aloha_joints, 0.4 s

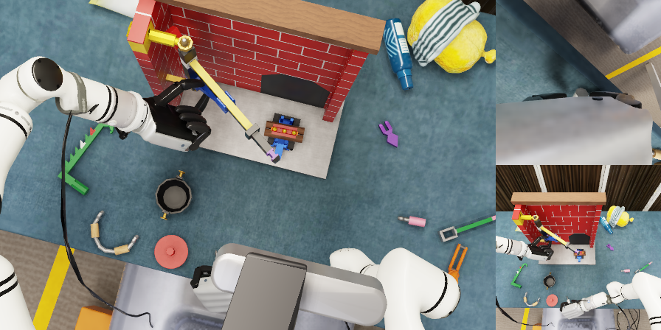R joints 75 -100 -9 -78 54 -40 139, 204 42 10, 44 16 -89, -64 75 -18, 28, tips -13 75 128, -11 126 134, -17 90 80, -35 89 75, -54 94 72. L joints -78 -57 0 -57 -13 -63 -117, 498 121 285, 90 -41 -13, -30 -36 -88, 14, tips 20 76 128, 23 115 133, 24 86 78, 40 87 71, 58 93 65. Camera 195 -17 1360, 17 4 -98, 21 -98 0
[-1.364, -0.990, 0.000, -0.992, -0.232, -1.100, -2.037, 0.14, 0.020, 0.076, 0.128, 0.023, 0.115, 0.133, 0.024, 0.086, 0.078, 0.040, 0.087, 0.071, 0.058, 0.093, 0.065, 1.314, -1.741, -0.159, -1.356, 0.949, -0.698, 2.418, 0.28, -0.013, 0.075, 0.128, -0.011, 0.126, 0.134, -0.017, 0.090, 0.080, -0.035, 0.089, 0.075, -0.054, 0.094, 0.072]

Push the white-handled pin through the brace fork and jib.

[-1.361, -0.986, 0.003, -0.994, -0.232, -1.090, -2.039, 0.00, 0.020, 0.076, 0.128, 0.023, 0.115, 0.133, 0.024, 0.086, 0.078, 0.040, 0.087, 0.071, 0.058, 0.093, 0.065, 1.313, -1.749, -0.161, -1.345, 0.947, -0.702, 2.421, 0.00, -0.013, 0.080, 0.127, -0.011, 0.122, 0.133, -0.017, 0.090, 0.080, -0.035, 0.089, 0.075, -0.054, 0.094, 0.072]
